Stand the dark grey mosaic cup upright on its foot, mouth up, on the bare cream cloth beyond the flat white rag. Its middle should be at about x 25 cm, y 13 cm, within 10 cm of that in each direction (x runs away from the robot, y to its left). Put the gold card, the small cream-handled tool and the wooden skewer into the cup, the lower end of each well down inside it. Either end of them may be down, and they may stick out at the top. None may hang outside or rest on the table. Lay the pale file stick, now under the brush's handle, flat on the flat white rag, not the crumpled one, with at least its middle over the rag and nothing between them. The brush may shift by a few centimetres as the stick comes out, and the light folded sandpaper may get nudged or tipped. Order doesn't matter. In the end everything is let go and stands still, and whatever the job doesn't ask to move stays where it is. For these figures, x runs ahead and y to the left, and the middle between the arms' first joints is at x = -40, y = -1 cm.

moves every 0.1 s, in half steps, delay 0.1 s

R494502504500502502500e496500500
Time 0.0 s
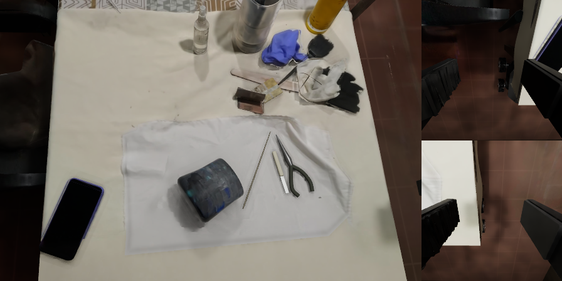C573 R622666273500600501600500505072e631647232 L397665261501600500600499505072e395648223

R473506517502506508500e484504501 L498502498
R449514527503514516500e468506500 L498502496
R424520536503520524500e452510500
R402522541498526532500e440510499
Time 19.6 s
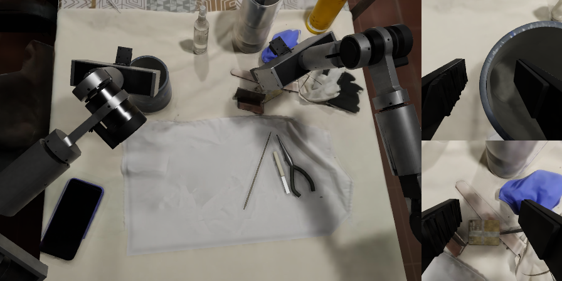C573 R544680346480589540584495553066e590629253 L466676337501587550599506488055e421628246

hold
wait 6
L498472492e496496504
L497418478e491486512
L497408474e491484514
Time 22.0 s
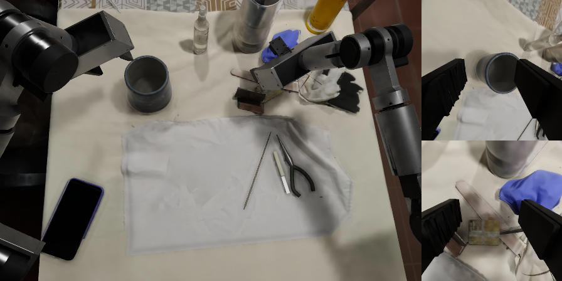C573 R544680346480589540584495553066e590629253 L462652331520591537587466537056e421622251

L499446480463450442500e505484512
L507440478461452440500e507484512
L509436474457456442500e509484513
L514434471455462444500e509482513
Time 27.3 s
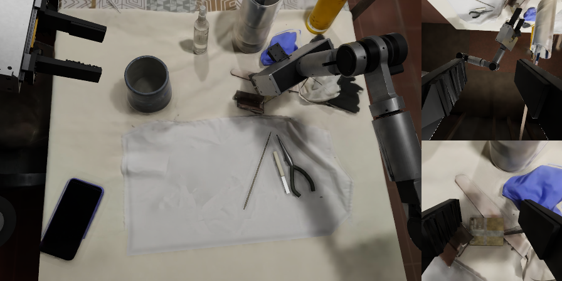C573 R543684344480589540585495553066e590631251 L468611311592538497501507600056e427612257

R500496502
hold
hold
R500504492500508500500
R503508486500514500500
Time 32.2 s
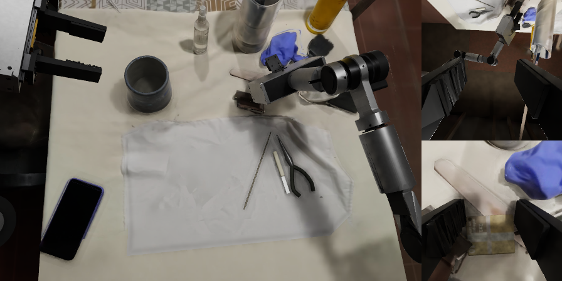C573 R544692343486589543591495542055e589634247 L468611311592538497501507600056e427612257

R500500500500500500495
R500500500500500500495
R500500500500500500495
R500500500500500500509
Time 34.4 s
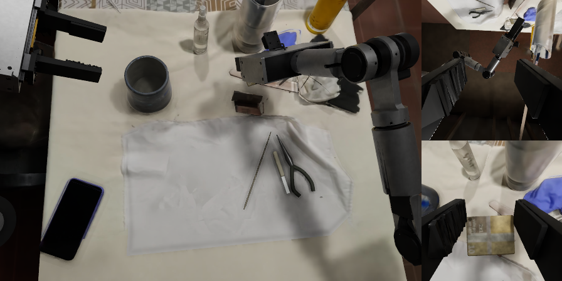C573 R529664341467582547593519531054e584632247 L468611311592538497501507600056e427612257

R394386454487522551500e451486481
R395376444485520555500e451486477
R407378441481518553500e453484480
R415380438477514551500e453480478
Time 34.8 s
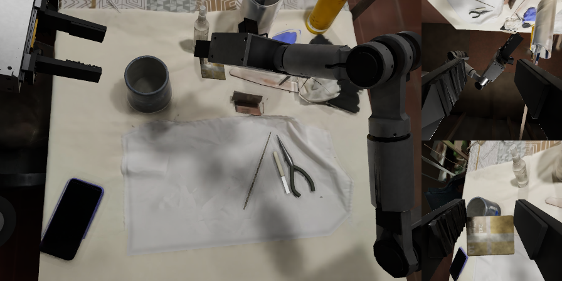C573 R507639330444569546581557512054e574629243 L468611311592538497501507600056e427612257

R431390440478512545500e457482478
R445404445480510539500e463486478
R458420454482508533500e471488480
R470442462485506525500e479490485
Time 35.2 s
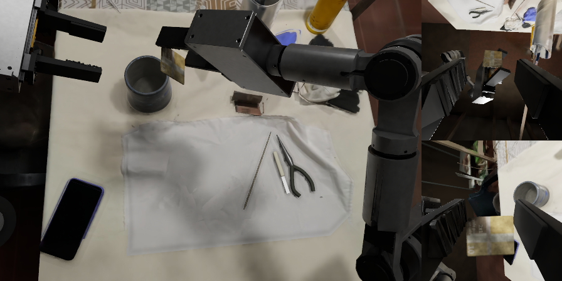C573 R494619319429557543561579496054e566625239 L468611311592538497501507600056e427612257

R483466477491502514500e488494491
R494488492e496496498
hold
hold
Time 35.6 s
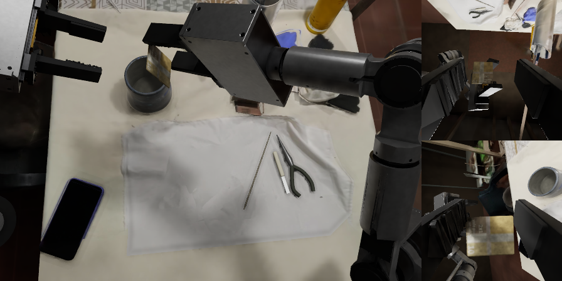C573 R489611314424551540551585488054e563624238 L468611311592538497501507600056e427612257

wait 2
R486504505e506500506
R457518520502498500500e519500521
R444536529e528500532
R461538526498502498500e525500527
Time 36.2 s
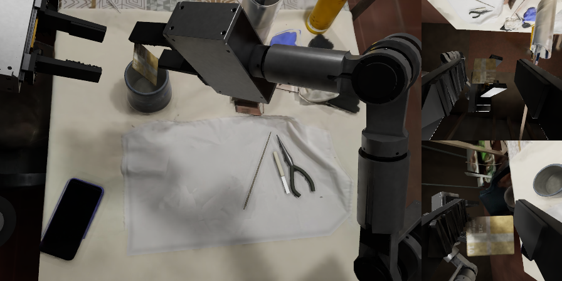C573 R483613316423550540550586489054e565624240 L468611311592538497501507600056e427612257

R487520511e511498513
R498504502
hold
hold
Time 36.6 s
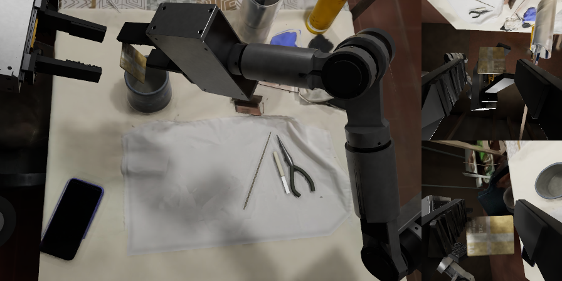C573 R480617319424551540551585488054e568624243 L468611311592538497501507600056e427612257

hold
L518510501500502502500e510502497
L552528501502504506500e528506491
L560532499502506508500e531506490
L532516498502504504500e514502495
L506504498
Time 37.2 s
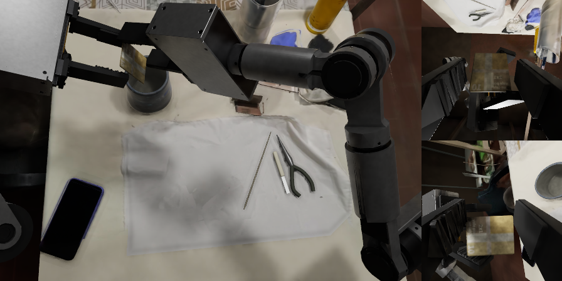C573 R480617319424551540551585488054e568624243 L476616311591541494504506600056e432613256

hold
hold
hold
L500500502500500500495
L500500502500500500495
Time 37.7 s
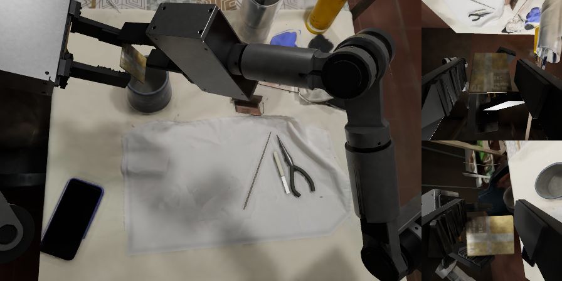C573 R480617319424551540551585488054e568624243 L476616312591541494504506600055e432613256

L502500500500500500495
L500500500500500500495
L500500502500500500495
L500500502500500500495
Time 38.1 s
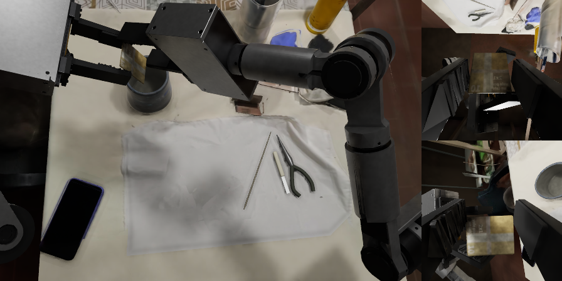C573 R480617319424551540551585488054e568624243 L477616312591541494504506600048e432613256

L500498500500500500495
L500500500500500500495
L500500500500500500495
L500500500500500500495
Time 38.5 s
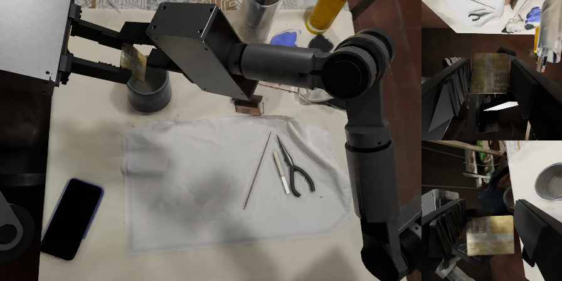C573 R480617319424551540551585488054e568624243 L477616312591541494504506600044e432613256

R500500500500500500516 L500500500500500500509
R500500500500500500516
hold
hold
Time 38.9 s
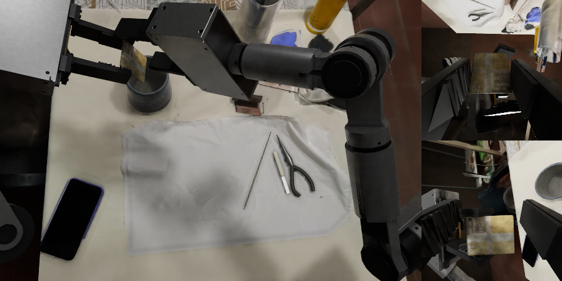C573 R480617319424551540551585488070e568624242 L477616312591541494504506600044e432613256

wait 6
R520506499e506512494
R558518497e515532483
R566520497e517534481
R536512500e509518488
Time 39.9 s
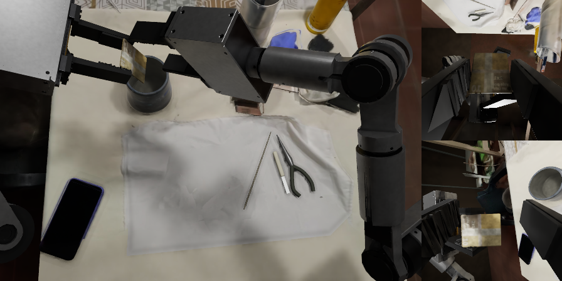C573 R485618318424551540551585489070e569627241 L477616312591541494504506600044e432613256

R508504500
hold
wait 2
R504520494500494492500e506502502
R521574475502484470500e521508513
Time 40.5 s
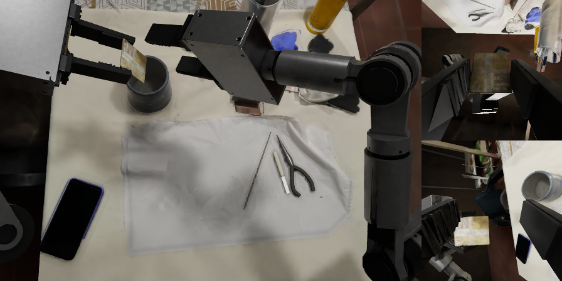C573 R490620318424552540552585488070e571629240 L477616312591541494504506600044e432613256

R554640457501472442500e541514522
R603690447498462420500e559516529
R651702444491458411500e568516532
R693690442483460411500e574516532
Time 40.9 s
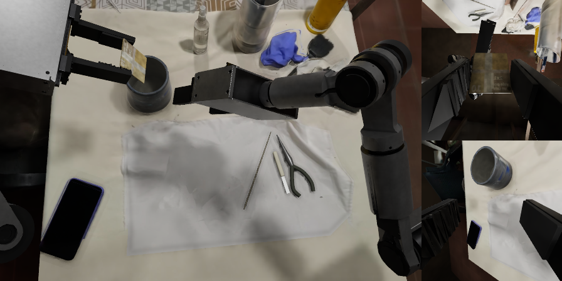C573 R506652307449583522586551505070e580632245 L477616312591541494504506600044e432613256

R705652445476468419500e571512526
R677602453477478437500e555508519
R616556472486488461500e538506510
R545520490495496486500e514502505
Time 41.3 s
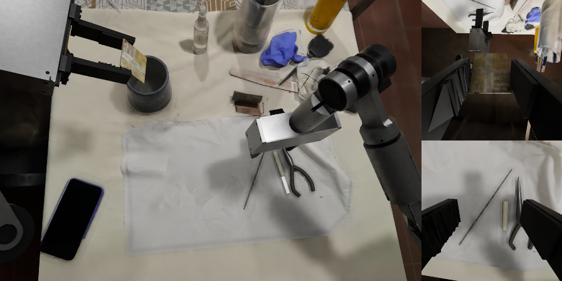C573 R544681296497600501598503521070e592634250 L477616312591541494504506600044e432613256

R506502498
hold
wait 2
L502502502500500502500e498498502
L508506504500500508500e498496502
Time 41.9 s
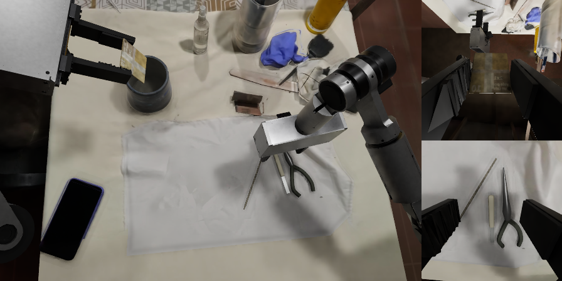C573 R548682296500600500597500522070e594634250 L477616312591542494504506600044e432613256

L518514505499500514500e500494502
L524522507499500522500e500490504
L528528509499500528500e498486504
L531538514500500532500e500484504
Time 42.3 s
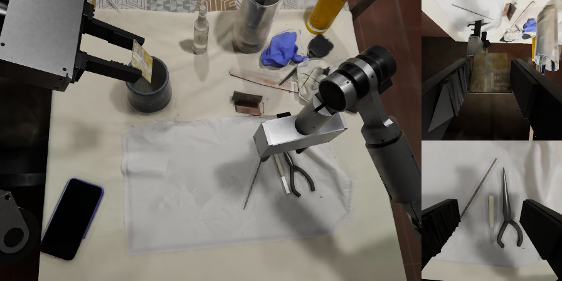C573 R548682296500600500597500522070e594634250 L480619314585553495502506600044e431611256

L529546516502498536500e502484504
L525554517504496542500e504482504
L517560521506496544500e504480504
L509564524508494544500e506478502
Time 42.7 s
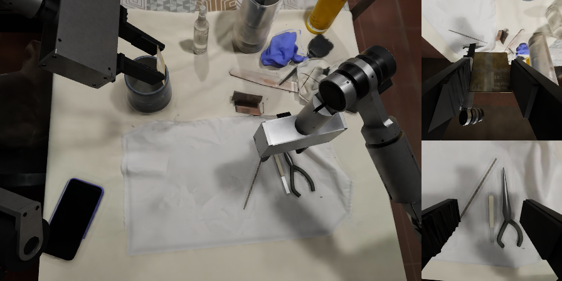C573 R548682296500600500597500522070e594634250 L486630318567575498498505600044e432608257

L497562528508490542500e508480502
L486560531510490543500e510480501
L478556533512490541500e510480501
L472548535514490539500e510484501
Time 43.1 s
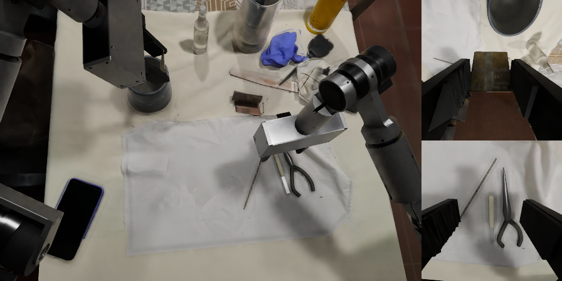C573 R548682296500600500597500522070e594634250 L485643324540592508490496599044e433603258

L468540534514490535500e510484499
L468530532513492529500e510486499
L470522529511494523500e510488499
L479514521507494516500e506492498
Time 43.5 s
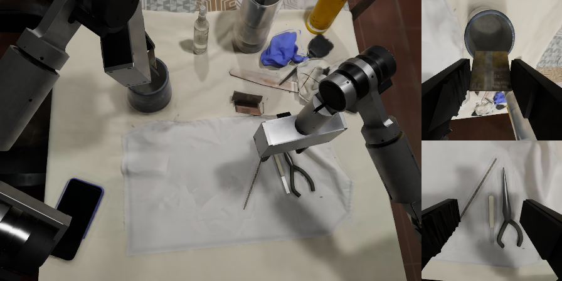C573 R548682296500600500597500522070e594634250 L479651331516597519486484598044e435600257

L485508511505496510500e504494500
L494500504e500500500
hold
hold
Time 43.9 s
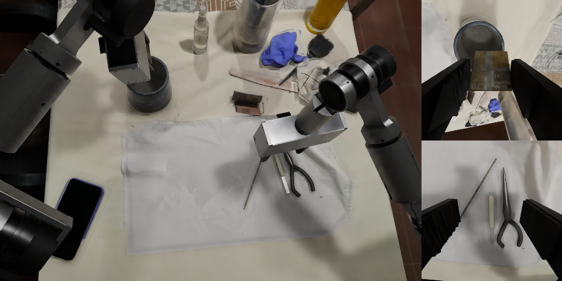C573 R548682296500600500597500522070e594634250 L477652334510597523485479597044e436600257

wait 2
L500548502e502516494
L498634502e501556482
L494652494e501562478
L495580488e501530488
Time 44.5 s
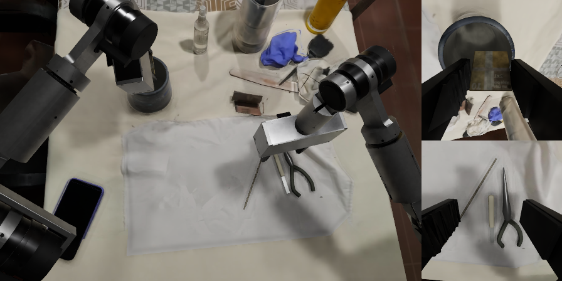C573 R548682296500600500597500522070e594634250 L477669335510597523484479596044e436606255

L498518496
L500500500
hold
hold
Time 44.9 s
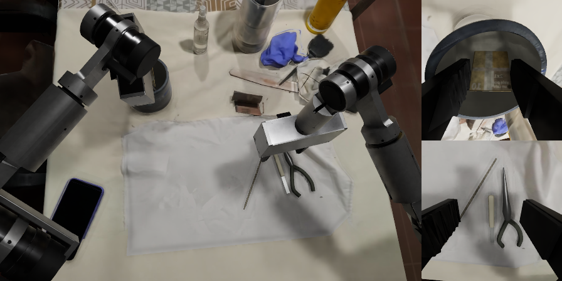C573 R548682296500600500597500522070e594634250 L477675334510597523485479597044e436609254

hold
hold
R500500500500500500460 L500500500500500500514
R500500500500500500460 L500500500500500500506
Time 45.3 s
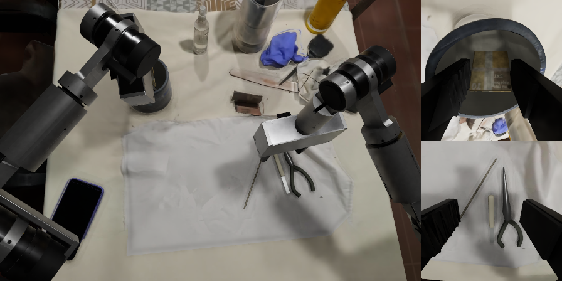C573 R548682296500600500597500522058e594634250 L477675334510597523485479597048e436609254

R500500500500500500477
R500500500500500500488
R500500500500500500495
hold
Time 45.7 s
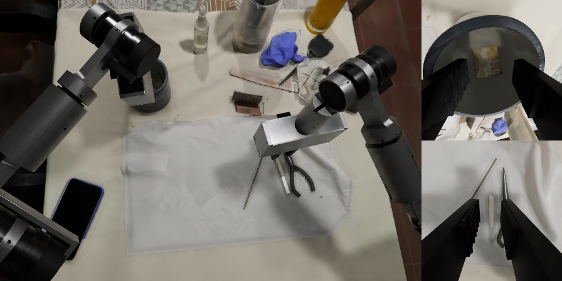C573 R548682296500600500597500522024e594634250 L477675334510597523485479597050e436609254

hold
hold
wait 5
L500474502e502486506
L500426500e497470512
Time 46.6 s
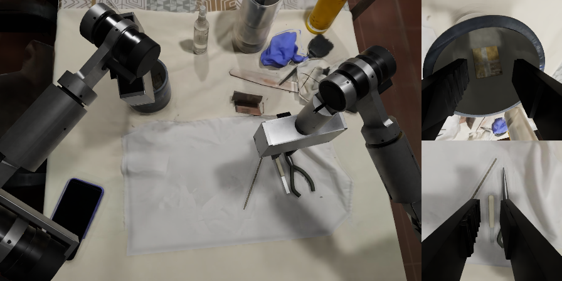C573 R548682296500600500597500522023e594634250 L476674333509597522485479597050e436609254

L502416502e497466514
L502456504e500480508
L502490502
hold
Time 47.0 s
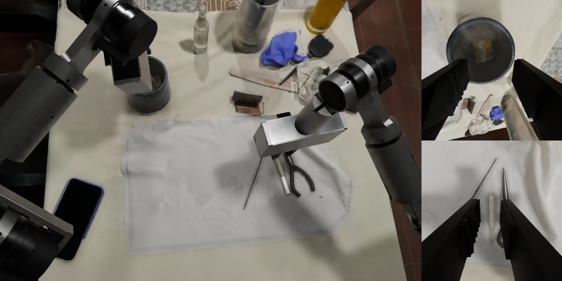C573 R548682296500600500597500522023e594634250 L477662334510597523485479597050e435605256

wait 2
L490496499e494502502
L466488496498496500500e478510503
L434476493496490500500e460520504
L400464491498484498500e442532501
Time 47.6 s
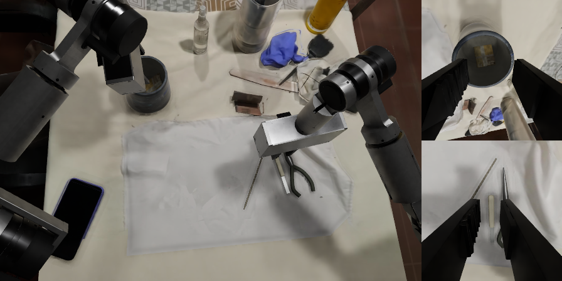C573 R548682296500600500597500522023e594634250 L472660333509597521483480597050e431607256

L372458487500478498500e430540498
L349454480500472500500e424538494
L345454472502470500500e426536490
L351458468502470500500e433532486
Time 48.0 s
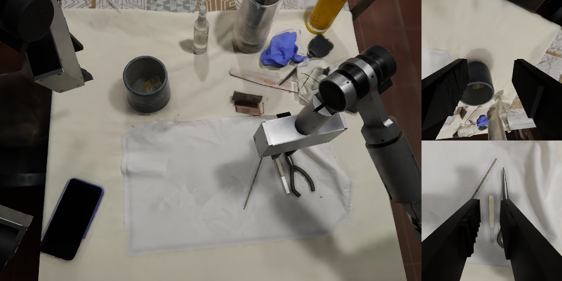C573 R548682296500600500597500522023e594634250 L443651329505597522467481592050e418614256

L383470470502476500500e449522487
L429482478502486500500e468516490
L474494493e488506495
L496500500
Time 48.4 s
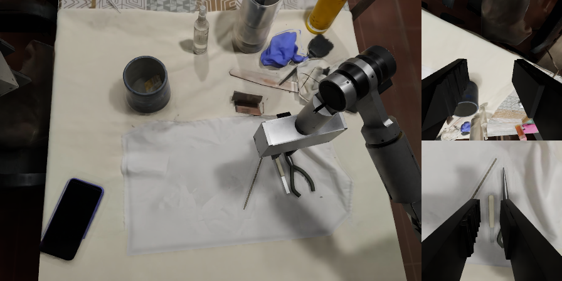C573 R548682296500600500597500522023e594634250 L422645324501597524453479586050e408618254

hold
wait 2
R500520498e508504498
R500560492500496500500e524514495
R503568486498494498500e528516493
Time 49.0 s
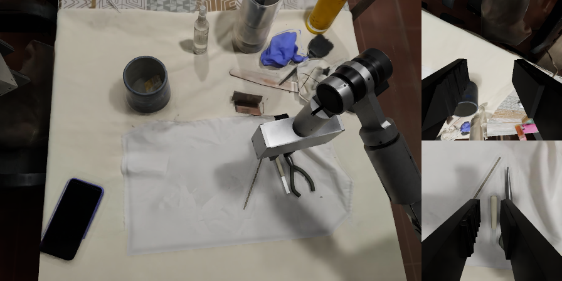C573 R547685295500600500597500524023e595635250 L422645324501597524453479586050e408618254

R506536492e514508497
R502506500
hold
hold
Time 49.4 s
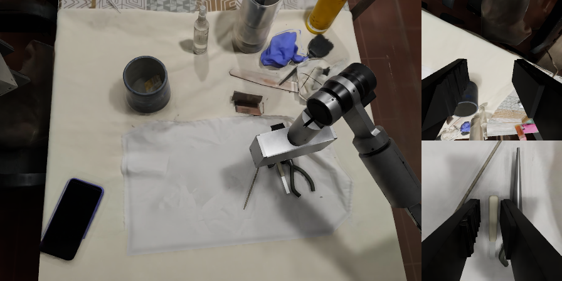C573 R548692293501600499597499526023e598637249 L422645324501597524453479586050e408618254

hold
R500502500500500500495
R500504498500500500495
R500506500500500500495
R500506500500500500495
R500502500500500500495
